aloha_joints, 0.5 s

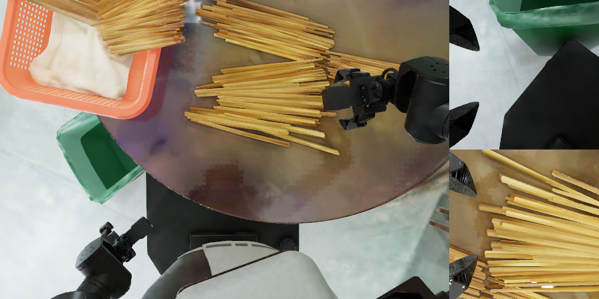R joints 71 -126 -33 -108 -35 21 32, 371 -279 30, -2 17 -98, 99 13 1, 85. L joints 38 31 -25 -93 -16 47 -11, -35 335 -249, -3 10 -99, -78 -62 -4, 76. Camera 295 34 1040, -4 -3 -100, -1 -100 3
[0.661, 0.537, -0.432, -1.615, -0.279, 0.816, -0.200, 0.82, 1.244, -2.201, -0.584, -1.890, -0.618, 0.365, 0.561, 0.92]

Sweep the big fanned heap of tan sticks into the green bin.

[0.661, 0.537, -0.432, -1.615, -0.279, 0.816, -0.200, 0.83, 1.361, -2.289, -0.642, -1.820, -0.672, 0.359, 0.499, 0.87]
